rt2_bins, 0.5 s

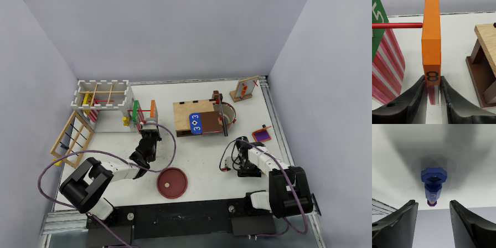R 163 -375 31, -4 -30 -95, 98 -17 1, 41. L 382 107 154, 100 -5 -7, -5 -100 -1, 14. Camera -99 -21 995, 49 -3 -87, -7 -100 -1

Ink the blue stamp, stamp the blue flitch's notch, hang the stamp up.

0 126 128 120 128 131 128 133 128 128 128 128 128 127 255
